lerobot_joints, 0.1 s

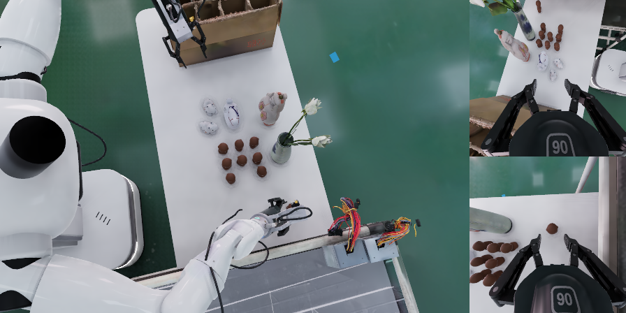R joints 102 -67 -103 62 -116 -39 140, 598 -129 98, 47 18 -86, 11 -98 -14, 58. L joints -107 13 73 -47 65 91 10, 364 390 280, 25 -48 -84, -94 -31 -11, 69. Camera 404 -215 1333, 4 24 -97, 99 -15 0
{"right_j1.pos": 102.0, "right_j2.pos": -67.1, "right_j3.pos": -102.7, "right_j4.pos": 61.7, "right_j5.pos": -115.7, "right_j6.pos": -38.5, "right_j7.pos": 139.9, "right_grip.pos": 59, "left_j1.pos": -107.0, "left_j2.pos": 12.8, "left_j3.pos": 73.4, "left_j4.pos": -46.6, "left_j5.pos": 64.8, "left_j6.pos": 91.3, "left_j7.pos": 10.4, "left_grip.pos": 71}

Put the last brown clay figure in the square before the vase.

{"right_j1.pos": 100.8, "right_j2.pos": -67.5, "right_j3.pos": -102.3, "right_j4.pos": 60.2, "right_j5.pos": -116.3, "right_j6.pos": -37.3, "right_j7.pos": 141.2, "right_grip.pos": 58, "left_j1.pos": -107.4, "left_j2.pos": 12.4, "left_j3.pos": 73.2, "left_j4.pos": -44.9, "left_j5.pos": 64.7, "left_j6.pos": 92.6, "left_j7.pos": 11.7, "left_grip.pos": 72}
